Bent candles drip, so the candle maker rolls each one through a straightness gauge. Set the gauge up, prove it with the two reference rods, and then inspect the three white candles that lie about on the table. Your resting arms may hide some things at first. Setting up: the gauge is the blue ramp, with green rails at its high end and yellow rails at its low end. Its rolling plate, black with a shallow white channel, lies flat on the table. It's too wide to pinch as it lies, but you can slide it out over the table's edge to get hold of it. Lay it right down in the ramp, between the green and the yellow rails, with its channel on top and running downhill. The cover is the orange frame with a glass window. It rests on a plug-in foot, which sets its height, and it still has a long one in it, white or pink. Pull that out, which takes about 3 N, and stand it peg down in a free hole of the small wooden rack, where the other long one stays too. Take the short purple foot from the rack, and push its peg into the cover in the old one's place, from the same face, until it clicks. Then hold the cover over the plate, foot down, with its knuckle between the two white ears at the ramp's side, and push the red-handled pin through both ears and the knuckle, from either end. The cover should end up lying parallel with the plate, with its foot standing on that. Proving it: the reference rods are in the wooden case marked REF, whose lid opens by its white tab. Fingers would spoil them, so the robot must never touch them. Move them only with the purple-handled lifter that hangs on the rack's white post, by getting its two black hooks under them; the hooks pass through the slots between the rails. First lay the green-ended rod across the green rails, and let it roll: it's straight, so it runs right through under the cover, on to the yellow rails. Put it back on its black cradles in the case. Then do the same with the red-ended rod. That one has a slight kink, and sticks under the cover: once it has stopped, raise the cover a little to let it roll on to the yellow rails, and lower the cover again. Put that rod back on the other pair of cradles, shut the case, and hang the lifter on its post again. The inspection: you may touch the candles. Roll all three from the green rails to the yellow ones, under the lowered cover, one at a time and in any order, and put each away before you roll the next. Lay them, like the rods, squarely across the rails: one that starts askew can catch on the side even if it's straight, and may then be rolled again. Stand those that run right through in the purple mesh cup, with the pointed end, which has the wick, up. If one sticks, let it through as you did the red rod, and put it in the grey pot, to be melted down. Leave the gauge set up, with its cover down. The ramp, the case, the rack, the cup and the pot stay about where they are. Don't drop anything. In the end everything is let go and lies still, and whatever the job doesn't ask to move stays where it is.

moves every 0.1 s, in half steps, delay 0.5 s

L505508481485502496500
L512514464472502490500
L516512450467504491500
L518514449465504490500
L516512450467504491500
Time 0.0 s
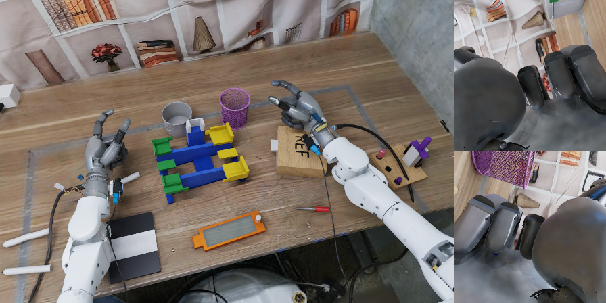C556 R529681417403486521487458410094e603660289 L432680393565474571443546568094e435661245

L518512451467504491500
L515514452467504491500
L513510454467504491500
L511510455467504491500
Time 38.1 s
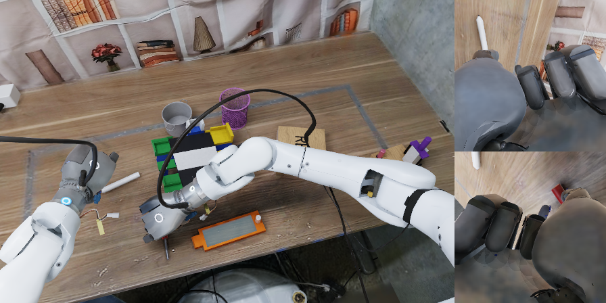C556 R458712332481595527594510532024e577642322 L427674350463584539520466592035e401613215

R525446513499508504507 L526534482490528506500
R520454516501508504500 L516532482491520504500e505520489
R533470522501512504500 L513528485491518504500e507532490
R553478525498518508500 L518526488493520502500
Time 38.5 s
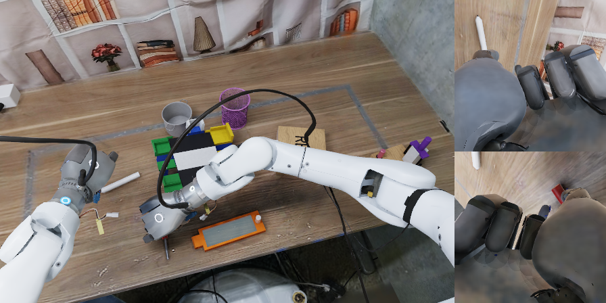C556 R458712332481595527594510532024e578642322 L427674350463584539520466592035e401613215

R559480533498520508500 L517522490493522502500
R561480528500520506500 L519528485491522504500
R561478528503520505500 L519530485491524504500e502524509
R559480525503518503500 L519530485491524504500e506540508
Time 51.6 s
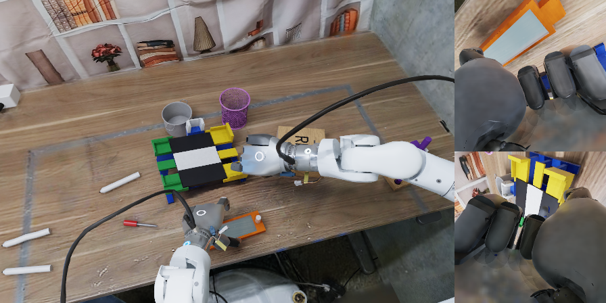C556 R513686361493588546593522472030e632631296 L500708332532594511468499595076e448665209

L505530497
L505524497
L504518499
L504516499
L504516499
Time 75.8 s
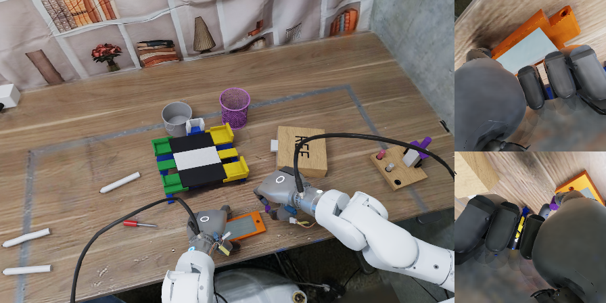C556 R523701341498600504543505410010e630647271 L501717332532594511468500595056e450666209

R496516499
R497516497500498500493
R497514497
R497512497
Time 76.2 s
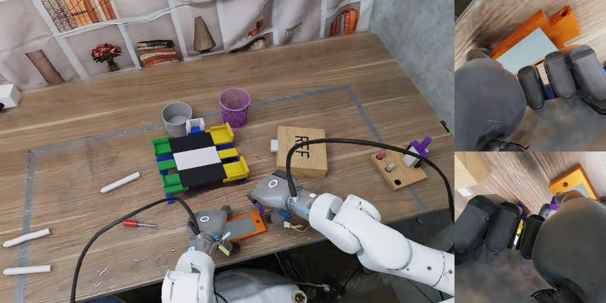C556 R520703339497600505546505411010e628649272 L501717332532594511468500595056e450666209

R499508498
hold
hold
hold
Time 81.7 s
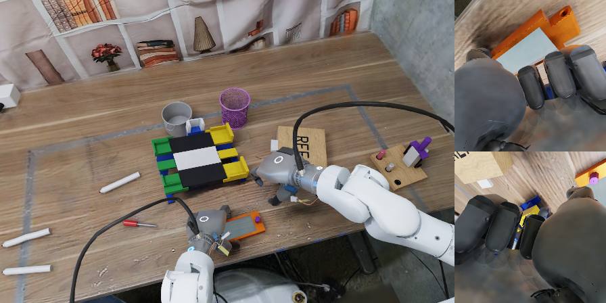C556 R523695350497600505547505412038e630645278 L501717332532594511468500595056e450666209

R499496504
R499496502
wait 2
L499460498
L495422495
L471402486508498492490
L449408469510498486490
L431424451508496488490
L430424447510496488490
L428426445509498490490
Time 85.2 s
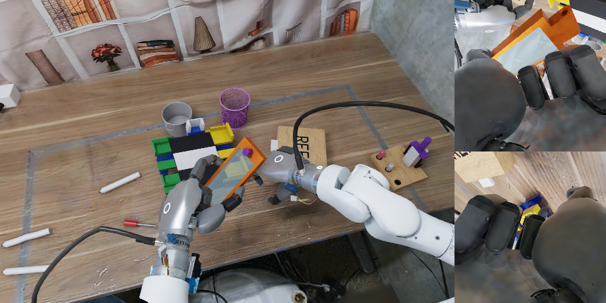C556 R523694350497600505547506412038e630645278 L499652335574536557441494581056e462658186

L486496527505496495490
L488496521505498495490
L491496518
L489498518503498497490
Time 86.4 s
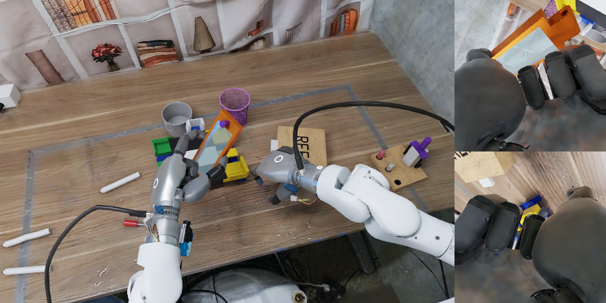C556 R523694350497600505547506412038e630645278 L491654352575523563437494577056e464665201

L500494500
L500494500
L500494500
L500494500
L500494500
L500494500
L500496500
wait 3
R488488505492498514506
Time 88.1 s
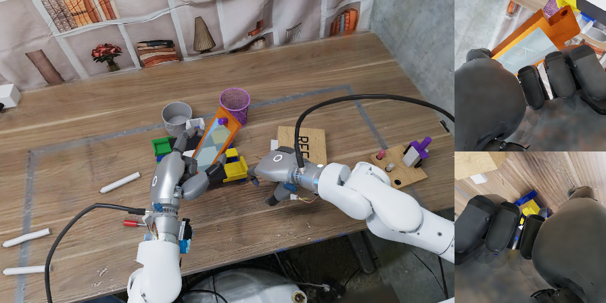C556 R520692349489599499549505413041e630645278 L491653353574522563437494577056e464666202

R480468526481496532506
R479468523481496532508
R479470521481494532506
R476470518481494532506
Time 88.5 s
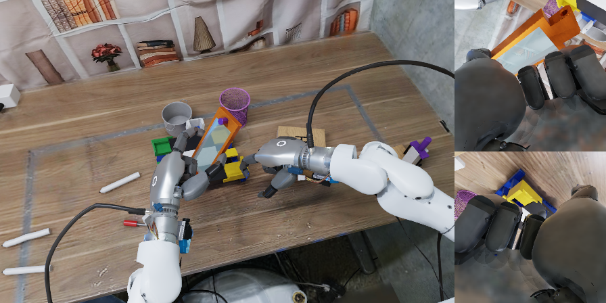C556 R515686351467593482552503415051e630645279 L491653353574522563437494577056e464666202

R474474518479494531505
R473474515479492531506
R475474516479492531505
R473472515479494531506
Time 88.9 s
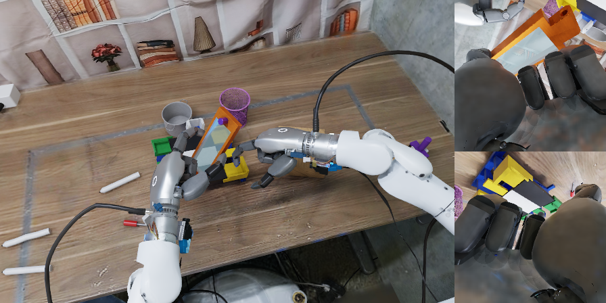C556 R510679353448579467556503417061e625648282 L491653353574522563437494577056e464666202

R473472515479494531500
R471472513479492531500
R471474515481492532500
R472486505488496520500
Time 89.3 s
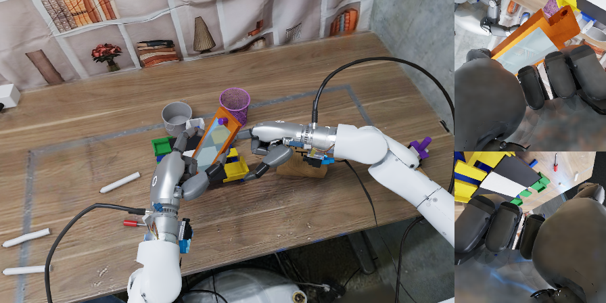C556 R505672356433558453559504420068e618653287 L491653353574522563437494577056e464666202

R474500495493498509500
R480500490496498505500
R484500491
R486498492499498504500
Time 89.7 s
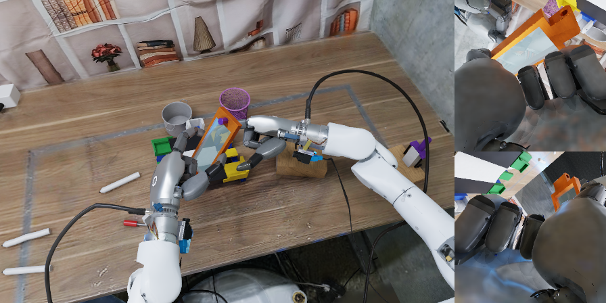C556 R500666358425533442562506422072e608657291 L491653353574522563437494577056e464666202

R486498492
R484500491497498503500
R488500492
R493502496
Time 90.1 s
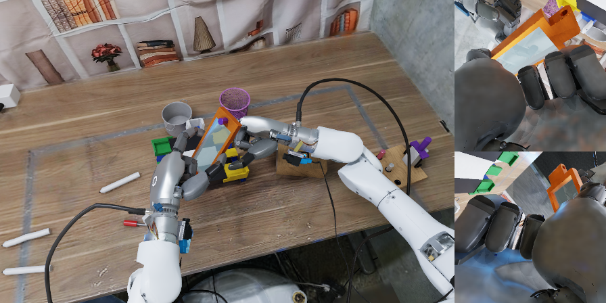C556 R496665357424525440563507423072e602659293 L491653353574522563437494577056e464666202

hold
hold
hold
hold
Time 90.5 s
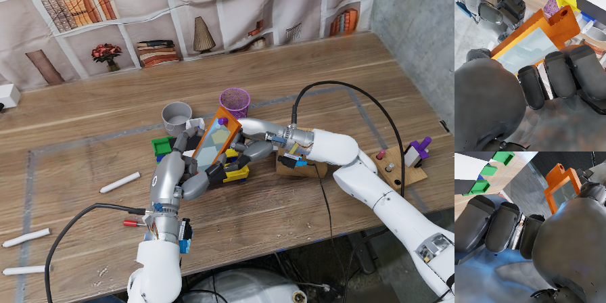C556 R493665356424523439564507423072e601660292 L491653353574522563437494577056e464666202

hold
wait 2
R490502493
R481504486
R480502482
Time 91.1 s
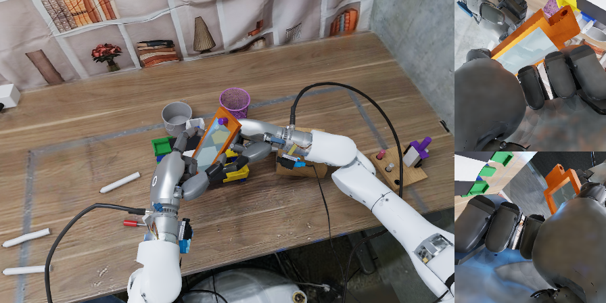C556 R492665356424522439564507423072e600660292 L491653353574522563437494577056e464666202

R489502489
R491502489
R488502490
R487502488
R489502489
R489502489
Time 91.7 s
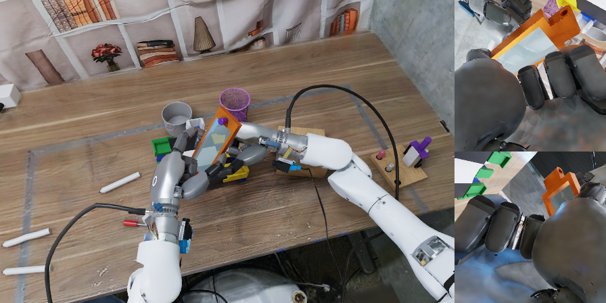C556 R490665354424522439564507423072e600661291 L491653353574522563437494577056e464666202

R490502491
R495500495499500502460
R499500498499500502460
R501502498500500500460
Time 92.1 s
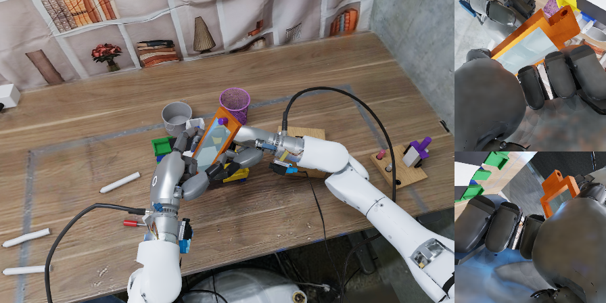C556 R488666352424522439564507423072e599661291 L491653353574522563437494577056e464666202

R501500498500500500460
R501500498500500500460
hold
hold
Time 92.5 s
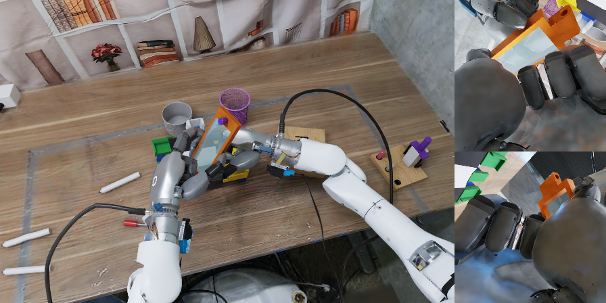C556 R486666351424522439564507423057e598662290 L491653353574522563437494577056e464666202

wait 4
L498498499501498498525
L498498499501498498525
L500500500500500500519
R499496502 L502506501
R499496502 L500506500
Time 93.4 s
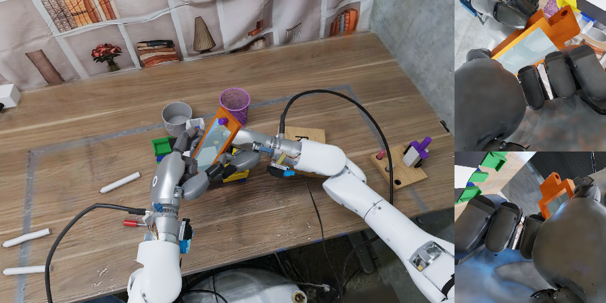C556 R486666351424522439564507423057e598662290 L491653353575522563437494577056e464666202

R499496502 L500506500
R499496502 L500506500
L478500481
L455494462
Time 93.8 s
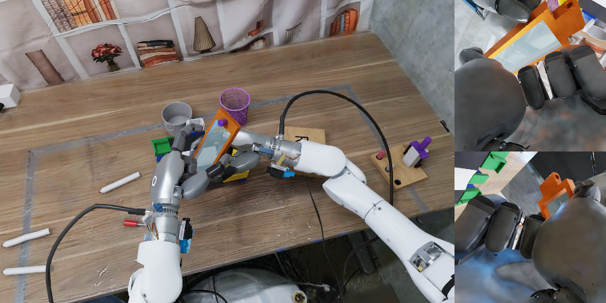C556 R486667350424522439564507423057e599662289 L491652353574521564436494577076e465666202

L463502469
L460498480
L456486488
L451482490
L444474501
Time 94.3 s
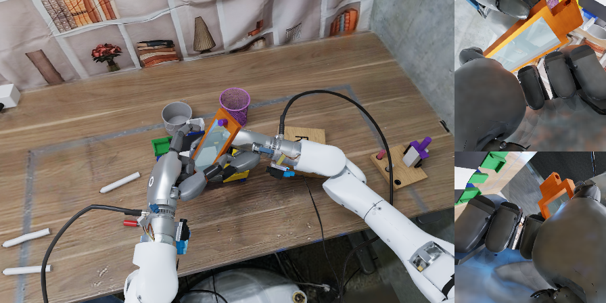C556 R486667350424522439564507423057e599662289 L488651351575520563437494577076e464665200

L429466509
L449472511
L479490507
L498504501
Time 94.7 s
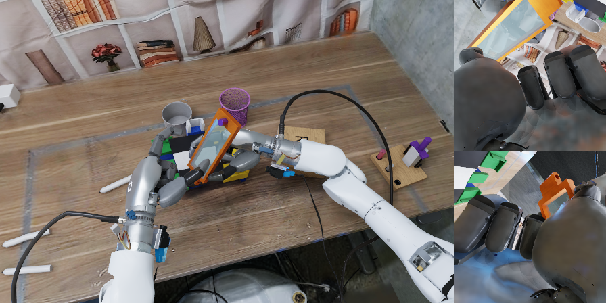C556 R486666350424522439564507423057e599662289 L480647347575520563437494577076e461663196

L498508499
L498508499
L500508500
L500508500
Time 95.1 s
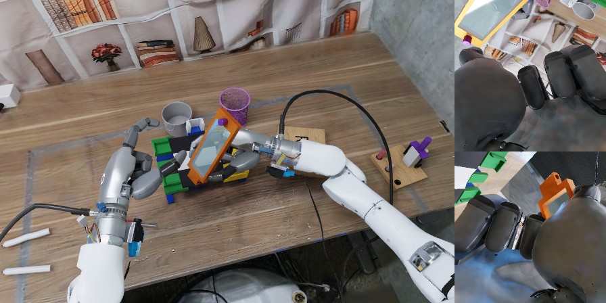C556 R486666350424522439564507423057e598662289 L470641348574521563436494577076e457664199

L500508500
L500508500
L500508500
L500506500
L500506500
L500504500
L500504500
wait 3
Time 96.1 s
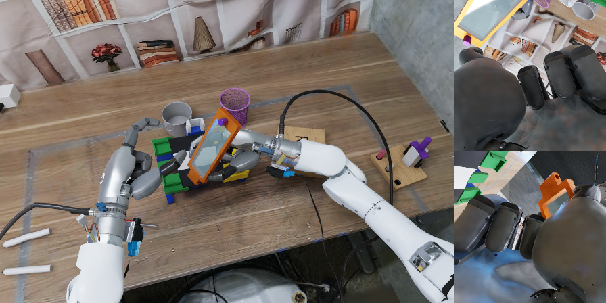C556 R486666350424522439564507423057e598662290 L470642348574521563436494577076e457664199

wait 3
R500504508511498497490 L485526496498506508493
R500508515521494493490 L471552492496514515493
R500508516524494494490 L458564492493514519500
R499510518524494494490 L456562494494512521492
R499510518525494492490 L458558494494514521492
R499510518525494492490 L458558494495514519500
R499508518524494494490 L458556494495514519493
R499508518524494494490 L458558494495514519493
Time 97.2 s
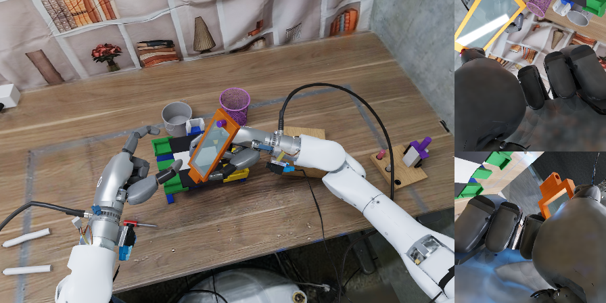C556 R486667352426530440566513426057e597661293 L468649347577528557442492581071e452662198

R501508519524496494490 L460554495495514519500
R501506519524496494490 L459556497495514519494e447480525
R499508518524494494490 L459556497495516519493e446478529
R498506520524494494490 L460556495495516519500
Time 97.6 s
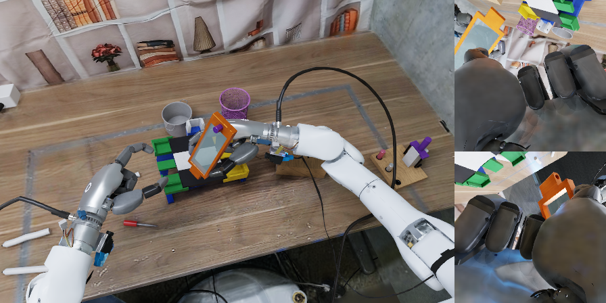C556 R486669355430544443570523432057e594658300 L460662345578541547453488587060e443660200

R498506520524494494490 L462554495495514519495
R501506519524496494490 L462558495495514519495
R501504519523496494490 L464554496495516517500
R501504519524494494490 L461554497495516519496
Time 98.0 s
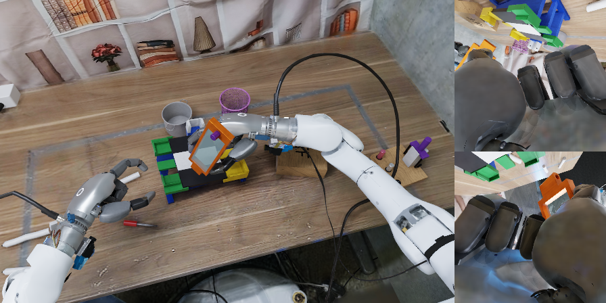C556 R486671358435557450573531440057e591655306 L453674343576554537465487593050e433656204

R500504521524494494490 L461556499495516519495
R500502521524496496490e503474526 L463552500495514517500
R500502521524496496490e510474524 L463552500495514519500
R501508517525494492490 L463552498497516520500
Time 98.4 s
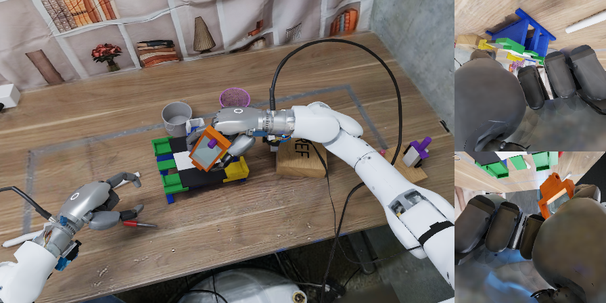C556 R485674361440568458578538449057e589651311 L446687341572565525478487597043e425653210

R500506515525494492490 L463550500497514518500
R499504518529494494490 L476524506497506510500
R500504523533492493490 L491498510
R497502524535490493490e517470521 L500492506
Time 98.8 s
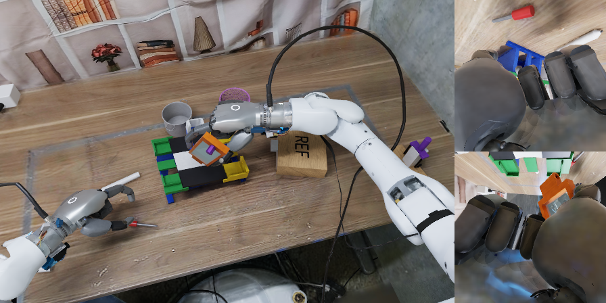C556 R485675365444577469581543459057e588647316 L439700338564575514491490599038e420651219

R497500526537490494490e523468521 L501496504
R502512523539490488490 L501496504
R499512518536492489490 L501494504
R497508520538492492490 L499496504
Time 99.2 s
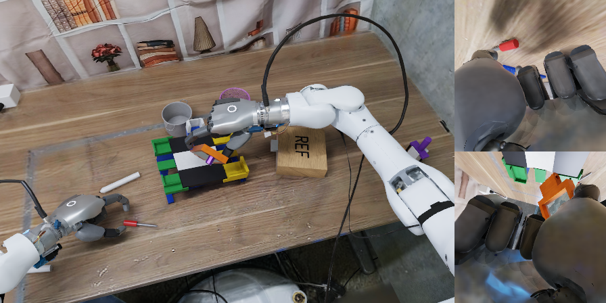C556 R486679368451585483585544472057e588644319 L434709338557582507499492600038e417649226

R498510522538490492490e521482506 L499496504
R498510520536490491490e521482508 L501494502
R500514521536492489490 L501494502
R499514518536492489490 L501496502
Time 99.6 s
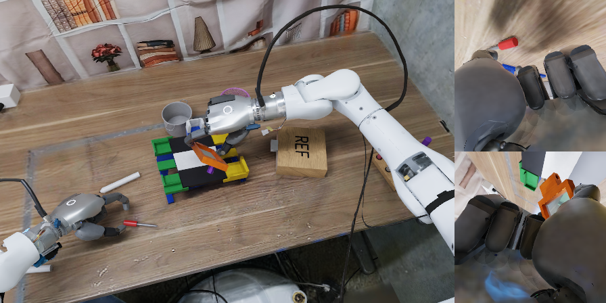C556 R485680374457590504589544490057e591639322 L434708338557582507499492600038e417649227

R499514518536490491490 L501496502
R499514518536490491490 L499496502
R498512520538492492490 L499496502
R497512518538492492490 L501496502
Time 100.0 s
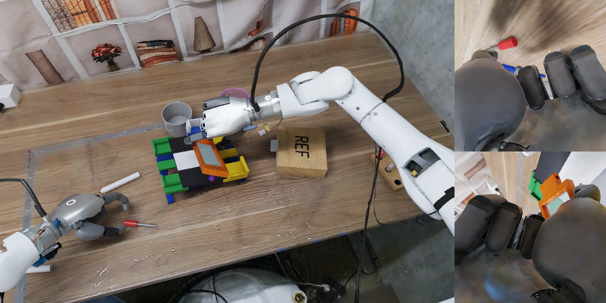C556 R485683379461588526592538507057e594637323 L434708338557582507499492600038e417649227

R498518516536490491490 L501496502
R497524510523494494490 L499496502
R496524505507498496490 L501496502
R496522505503500497490 L501496502
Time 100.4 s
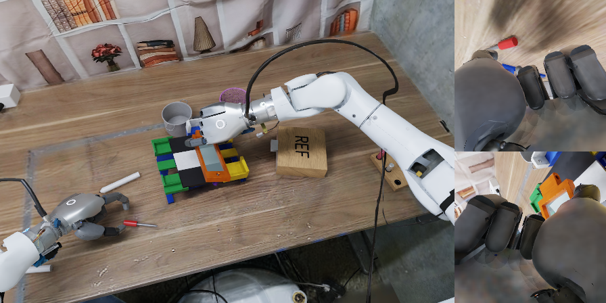C556 R485685383465583544594529520057e596636323 L434708338557582507499492600038e417649227

R498518508504500499490 L499496502
R499516510 L501496502
R500518508502500499490 L501496502
R500520506 L499496502
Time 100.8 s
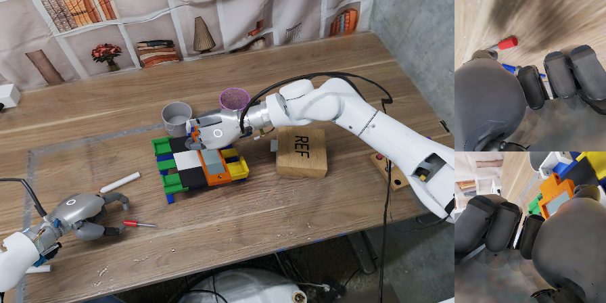C556 R484688387466572561593518531057e598636322 L434708338557582507499492600038e417649227

R500512506 L499496502
R502508507 L501496502
R503504505 L501496502
R503502505 L501496502
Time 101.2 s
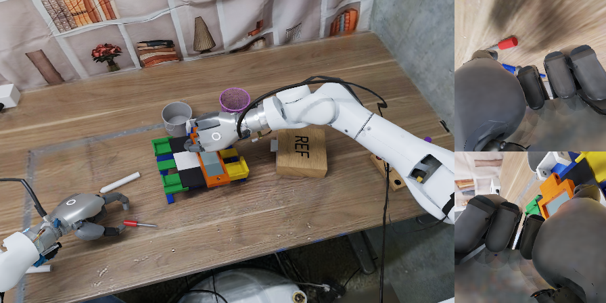C556 R483691388466570562593517532057e597637322 L434708338557582507499492600038e417649227

R503502505 L501496502
R503502505 L501496502
R503502503
R501502502
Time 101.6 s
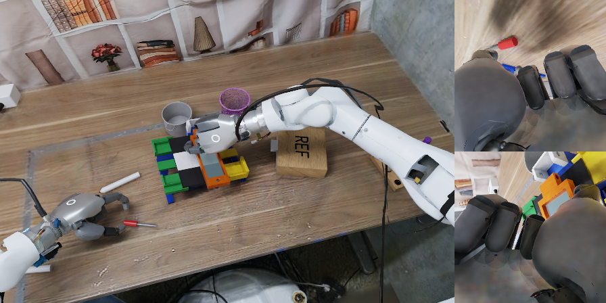C556 R483693388466570562593516532057e596637322 L434708338557582507499492600038e417649227

R501502502
R501502502
R501502502
R501502502
R501502502
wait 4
L500514500500504500494
L502524501500506500494
L501526502500506500500
L501520502
L501516502
L504514501
L506514500
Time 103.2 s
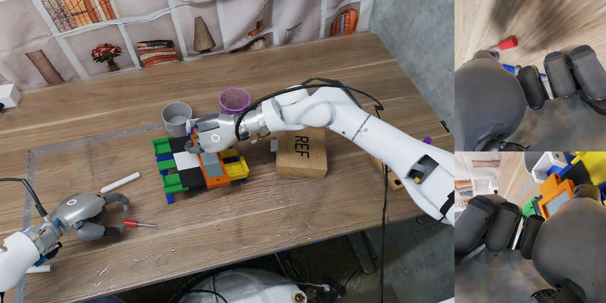C556 R483693389466570563593516532057e596637322 L434709338557582506501492600032e417649228

L506516500500502500500
L505514497
L502506499500502500470
L500502500500502500470
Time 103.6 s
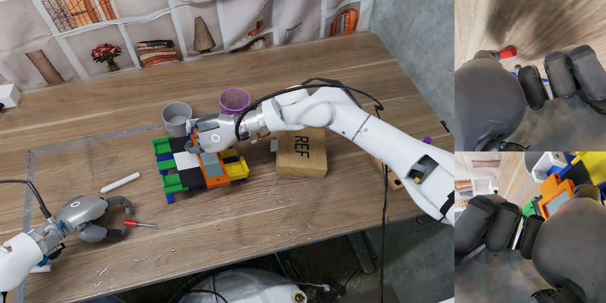C556 R483693389466570563593516532057e596637322 L434713338557582506502492600031e418650232

L500502500500500500492
L500502500500500500492
L501502498498500499492
hold
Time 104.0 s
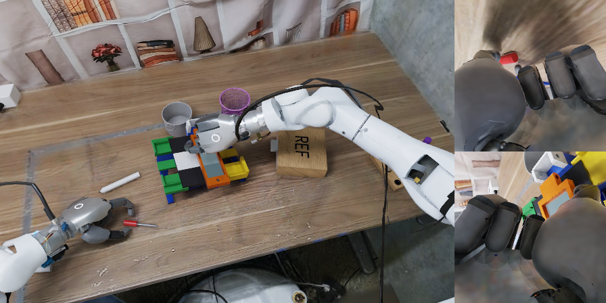C556 R483693389466570563593516532057e596637322 L435716338557582505503491600021e418650234

hold
hold
hold
hold
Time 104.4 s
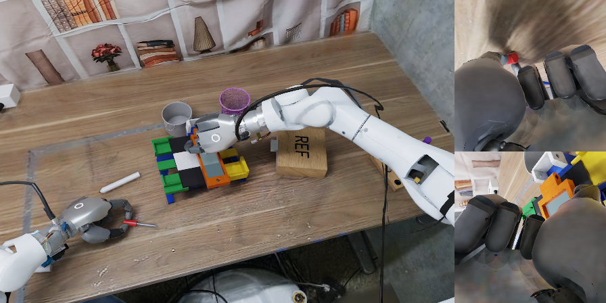C556 R483693389466570563593516532057e596637322 L435716338558582505503491600010e418650234

hold
R496506507502500499490 L499472502
R492510512 L499442502
R490508512 L499436502
R494500507 L504442507501498502492
R499498504 L507440519499496504492
L508432523499496504492
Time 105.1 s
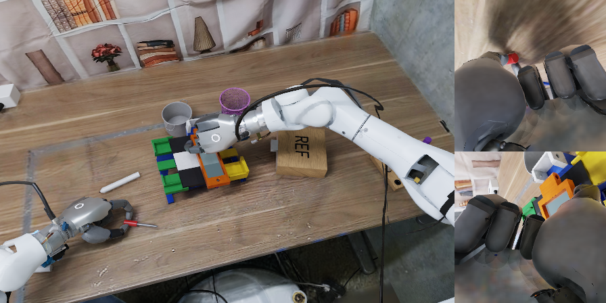C556 R483693389466570563593516532057e596637322 L435716338558581505504492600010e418650234

L505458512
L506460514501498502492
R498496499 L507450521
L508430529501496502492
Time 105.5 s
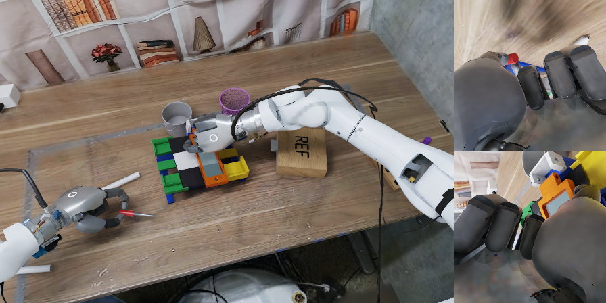C556 R482695391467570564594515532057e594637323 L435703341558582505501492600010e416648229

L502454521
L507452521501498502492
L506444524499496502492
L507424533501494502492
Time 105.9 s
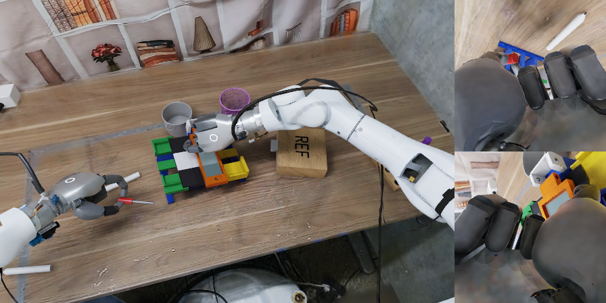C556 R482695391467570564594515532057e594637323 L437693345556582506499494600010e415647227

L504450522
L507454527503498503492e489486511
L508450538501494504492e488486521
L510436544501492504492
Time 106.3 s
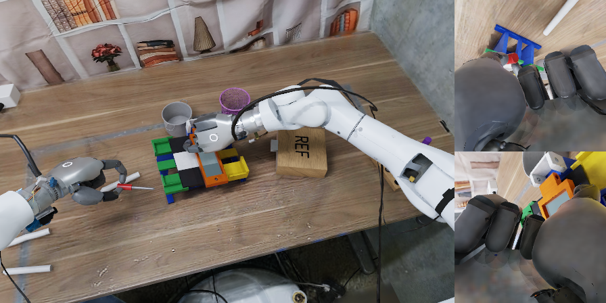C556 R482695391467570564593515532057e594637323 L437683349555583507496495600010e414645228

L511456528
L513468537503494503492
L516472554501490502492
L523462565501490502492
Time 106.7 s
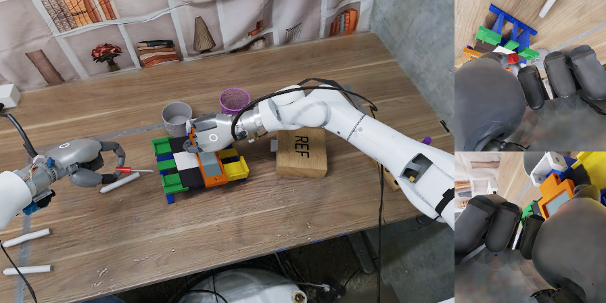C556 R482695391467570564593515532057e594637323 L438673355554584509491495599010e412643230

L515472542501494502492
L517492544503494503492
L515516558501488502492
L523520565502488501492
